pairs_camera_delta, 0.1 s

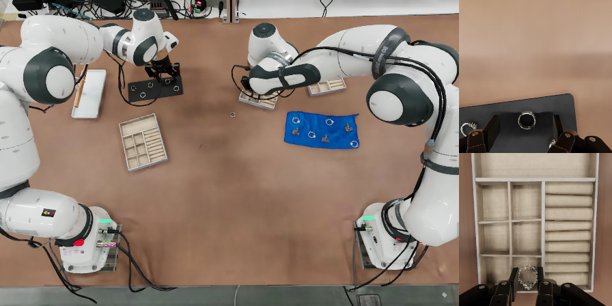R 112 -245 1158, 2 36 93, 94 31 -14, 27. L -276 -323 1215, 1 36 93, 100 -3 0, 67. Camera 1035, -1 -35 -93

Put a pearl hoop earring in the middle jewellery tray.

R: position x=-1 y=-1 z=-3 rotation rx=+0.0 ry=-0.2 rz=+0.1 grip=-26 | L: position x=+0 y=+0 z=+0 grip=+1
